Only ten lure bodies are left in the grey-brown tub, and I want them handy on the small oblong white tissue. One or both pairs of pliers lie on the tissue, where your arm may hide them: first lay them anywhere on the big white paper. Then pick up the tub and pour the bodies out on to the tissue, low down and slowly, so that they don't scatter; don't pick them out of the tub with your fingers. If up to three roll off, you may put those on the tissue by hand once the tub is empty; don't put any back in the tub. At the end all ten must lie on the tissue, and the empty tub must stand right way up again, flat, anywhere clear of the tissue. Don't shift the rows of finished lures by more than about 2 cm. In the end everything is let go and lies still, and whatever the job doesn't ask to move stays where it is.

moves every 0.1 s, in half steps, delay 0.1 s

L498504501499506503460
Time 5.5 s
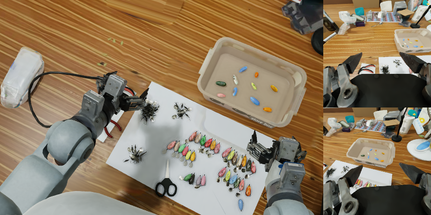C574 R578750304513563577599500484102e565685157 L483746341541558571588497452101e403688213

L496510501498510505460
L490516506497516510463
L488520507496522512482
L485526510498526516493e439478571
L483530511496530519500e437472580
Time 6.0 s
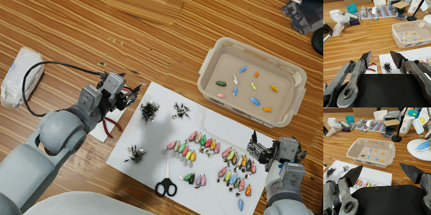C574 R578750304513563577599500484102e565685157 L482749341546563563580502440055e396686221

L484532508495532519500
L483530511496530519500
L483530511496530517500
L481530512494532517500e462464585
L480530514496532519500e469464587
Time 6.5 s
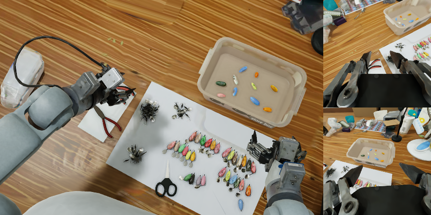C574 R578750304513563577599500484102e565685157 L479757342551573545558509419054e383680241

L482530514496532519500
L484532508496530519500
L482528514496530519500
L483530511494532517500
L481528516496530519500
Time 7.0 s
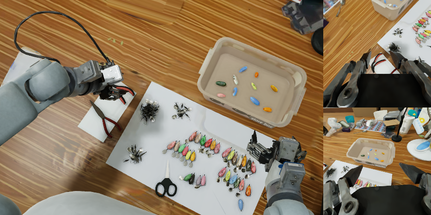C574 R578750304513563577599500484102e565685157 L475764344550583526529513405054e380673260

L480530514496530519500
L481530512496532517500
L478530515496530519500
L480528514496530519500
L486528514496530517500
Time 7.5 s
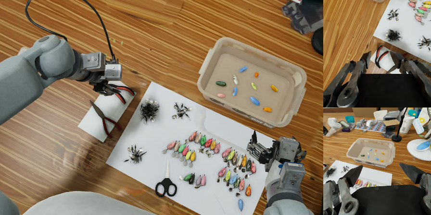C574 R578750304513563577599500484102e565685157 L470772346541591510498511401054e384671275

L484528515496530517500
L484526513496528517500
L485524512495524515500
L488518509496518512500
L490514508499514509500
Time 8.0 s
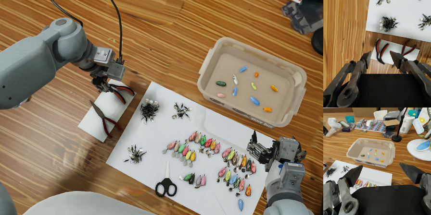C574 R578750304513563577599500484102e565685157 L467778348528596497472505404054e392671286

L491514505498514507500
L491514504497514508500
L493510505498508505500
L494508507500508504500
L491510505498512507500
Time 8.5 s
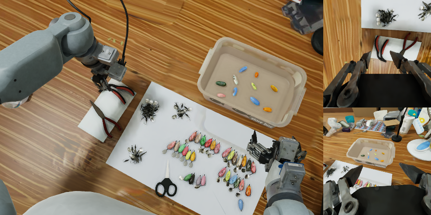C574 R578750304513563577599500484102e565685157 L465781349522597492461501408054e397672290

L497506503500506504500
hold
hold
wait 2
L501518497
L507536495500502500500
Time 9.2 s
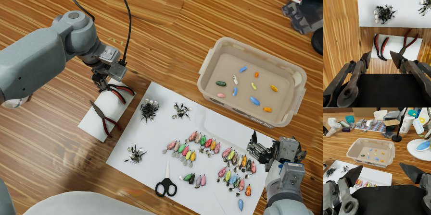C574 R578750304513563577599500484102e565685157 L464782349519598491458500409054e399672291

L509546490
L505542492
L502534495
L502528495498502501500
L501516497
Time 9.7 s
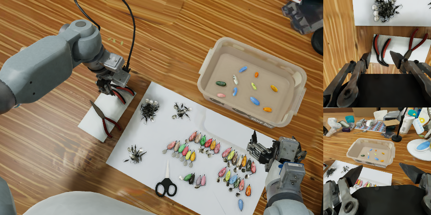C574 R578750304513563577599500484102e565685157 L466792348519598491457500410054e403675291

L503514501
L503514503
L506514498
L502514499
L504516499
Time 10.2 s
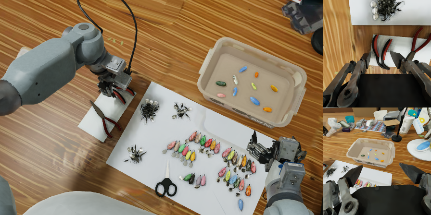C574 R578750304513563577599500484102e565685157 L467795347519598490456500410054e406677292

L504516499
L501512497
L500510496
L500510496
L499510496
L498510494
L498510494
L498510494
L498510494
L498510494
L498510494
L498510494
L498510494
L498510494
L500512496
L501516497
L501514497
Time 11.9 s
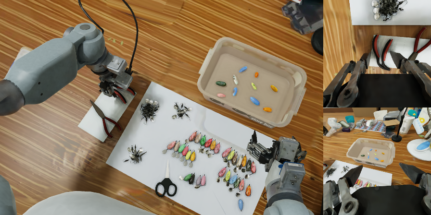C574 R578750304513563577599500484102e565685157 L468796348520598490456500410055e407677292

L498514494
L497514493
L497514493
L497514493
L497514493
L497514493
L497514493
L495514493
L495514493
L497514493
L497514493
L495514493
L498500494
L501484497
L505486492501500502514
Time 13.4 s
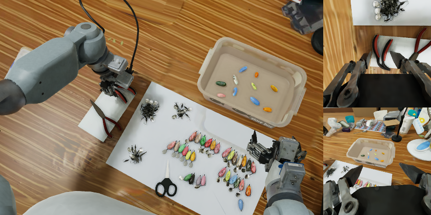C574 R578750304513563577599500484102e565685157 L468796348519598490456500410055e407678292

L513490489500500500514
L510498487499500498510
L505504492
L503510497
L506508498
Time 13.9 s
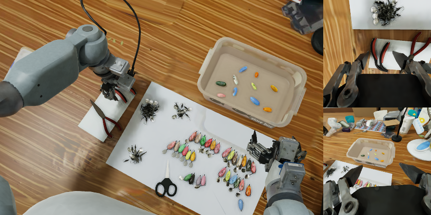C574 R578750304513563577599500484102e565685157 L469795346519598491456500410068e406677291

L504512499
L502514499
L499512498
L499506498
hold
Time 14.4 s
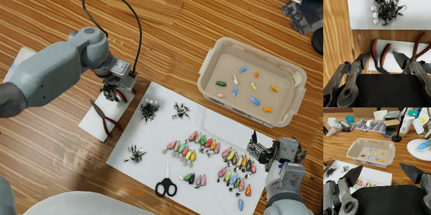C574 R578750304513563577599500484102e565685157 L470797346519598491457500410068e408678291

hold
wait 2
L502502499500500500460
L502500499500500500460
L500500500500500500460
L499502498500500500460
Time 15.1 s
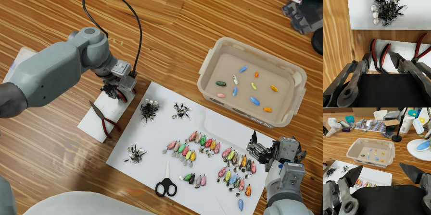C574 R578750304513563577599500484102e565685157 L470797346519598491457500410048e408678291

L499500498500500500460
L499500498500500500460
L499486498
L500472500
L508458499
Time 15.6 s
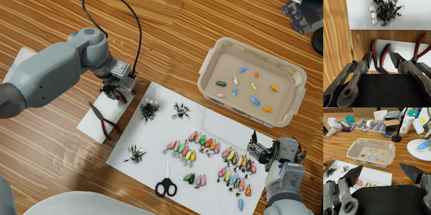C574 R578750304513563577599500484102e565685157 L470796345519598490456499410048e407678291

L518450495
L523456493
L523462493
L514478497
L507490502
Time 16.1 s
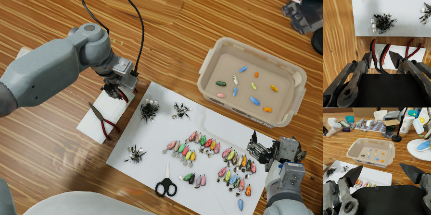C574 R578750304513563577599500484102e565685157 L472787343519598490456500410048e402676291

L503496503
L501496504
L501496504
L501494504
L503496503
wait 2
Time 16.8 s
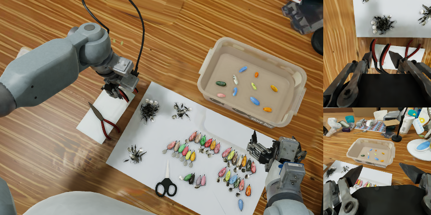C574 R578750304513563577599500484102e565685157 L473787343519598491456500410048e402676290

hold
L513498484
L526498466500498500490
L535500448500498500490
L540500437500496500490
L535500446
L537500445500500500490
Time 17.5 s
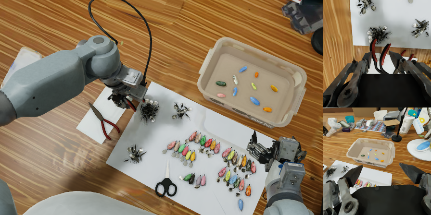C574 R578750304513563577599500484102e565685157 L480786334519598492460500408048e401677287

L538500444500496500490
L545500433
L544500436499498498490
L544502436500496500490
L543504434
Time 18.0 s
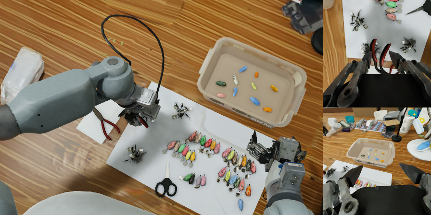C574 R578750304513563577599500484102e565685157 L489786320519598493464500407048e402681283

L534518448499498498490
L522530463e519530467
L511532472e520528469
L510526477
L506518487
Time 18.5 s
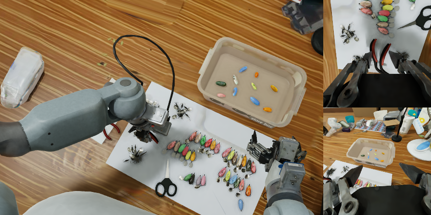C574 R578750304513563577599500484102e565685157 L496791310520598493465500406048e405687277

L502516493
L499518496
L497520497e512516482
L499520496e513516478
L500518494
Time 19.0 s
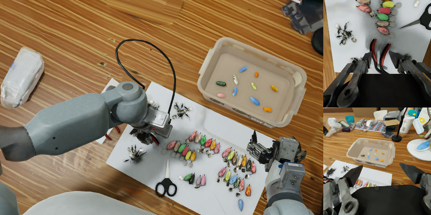C574 R578750304513563577599500484102e565685157 L497795309520598493465501406048e407689274

L497518499
L497514499
L499508498
Le505506492
hold
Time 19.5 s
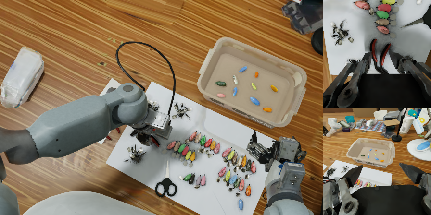C574 R578750304513563577599500484102e565685157 L497797309520598493465500406048e409690273

L499502496
L499502496
hold
hold
hold
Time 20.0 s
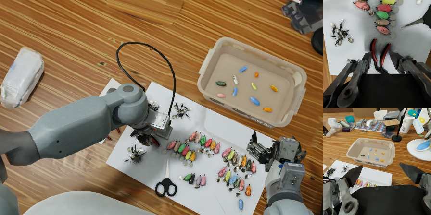C574 R578750304513563577599500484102e565685157 L497797309520598493465500406048e409691272

hold
L500500500500498500516
L500500500500498500516
L500500500500500500514
hold
hold
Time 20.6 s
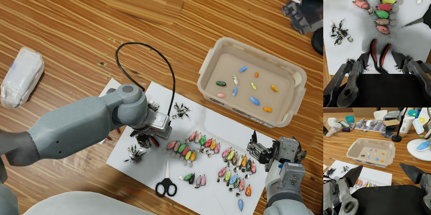C574 R578750304513563577599500484102e565685157 L496798309520598493466500406063e409691272

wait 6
L500476500
L500454500
L491430510500510500500
L480416514500520500500
L460442529502522499465e461470515
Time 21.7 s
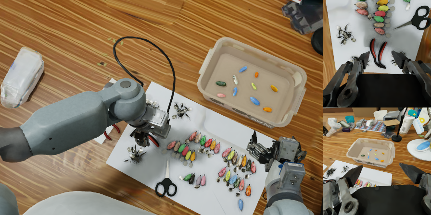C574 R578750304513563577599500484102e565685157 L494787309519598491461499408063e405688274

L445474530501520497465e464474506
L432490529500516500475
L455494517501510502493
L460498520500510500500
L447500523500516500500
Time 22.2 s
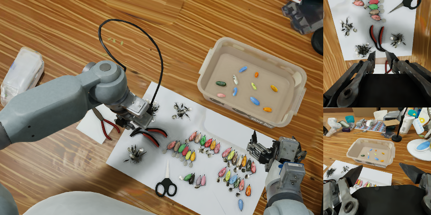C574 R578750304513563577599500484102e565685157 L483781315518598488447500415029e396681277

L424504536501516502500
L455502522500508500500
L456502524501508502500
L446500525500516500500e479470517
L425502533501516502500e475462518
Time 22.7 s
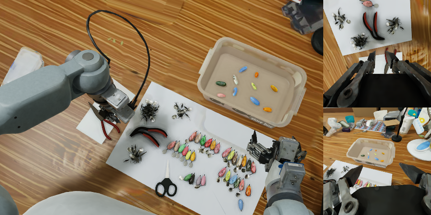C574 R578750304513563577599500484102e565685157 L470781321517598486436500423029e391676279

L450502521501510502500
L462502517498508501500
L460500518498512501500
L449502524501510502500
L462502517501508502500
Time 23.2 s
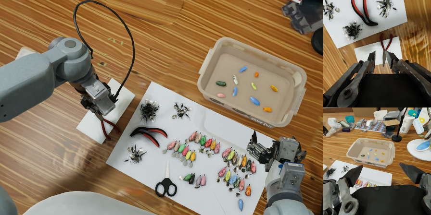C574 R578750304513563577599500484102e565685157 L458782326515598484427500432029e388670282

L472502511
L478500509500504500500
L478500509
L480500510500504500500
L484500508
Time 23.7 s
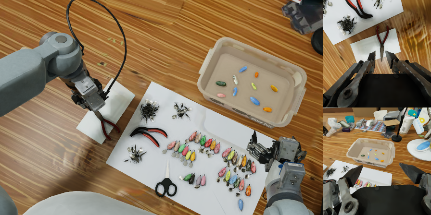C574 R578750304513563577599500484102e565685157 L451782329514598484424500436029e386668282

L484502508501502502500
L481502507501504502500
L485500506
L489500504
L494500502
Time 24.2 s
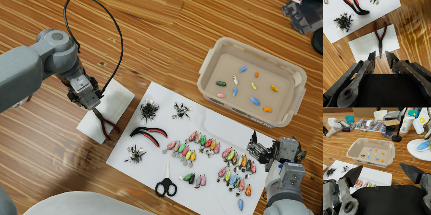C574 R578750304513563577599500484102e565685157 L448782330513598483422500438029e386667283

hold
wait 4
L501518497
L502538495
L503548486
L503544486
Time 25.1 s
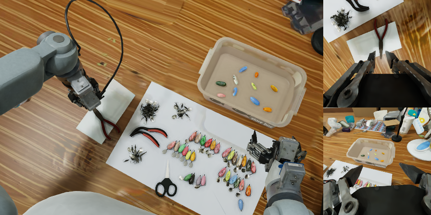C574 R578750304513563577599500484102e565685157 L448786331513598484422500438029e387668283

L502538489
L503530490
L500518494
L502516495
L503516497
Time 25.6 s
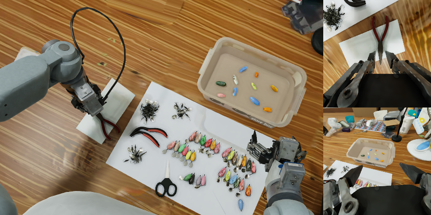C574 R578750304513563577599500484102e565685157 L449794329513598484422500438029e390672282

L504516494
L502516495
L502516495
L503516492
L502510495
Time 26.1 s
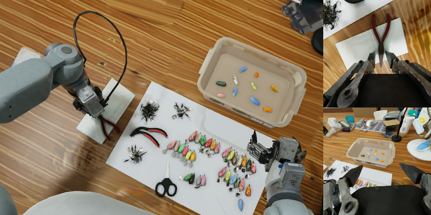C574 R578750304513563577599500484102e565685157 L449797328513598484422500438029e392673282

L500506496
hold
hold
L503502497
L503502497
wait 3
L501500497500500500471
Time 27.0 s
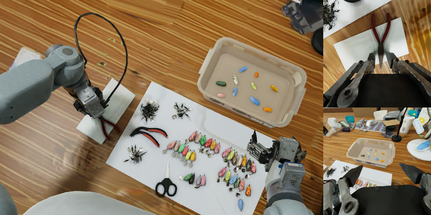C574 R578750304513563577599500484102e565685157 L449798328513598484422500438029e392674282

L500500500500500500471
L499500498500500500483
L500500500500500500489
L500500500500500500489
L500500500500500500489
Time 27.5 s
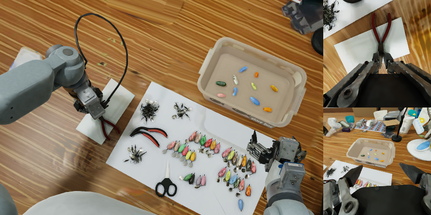C574 R578750304513563577599500484102e565685157 L449798328513598484422500438012e392674282

L500484500
L500470500
L510458503
L520452501
L523458498
L521464498
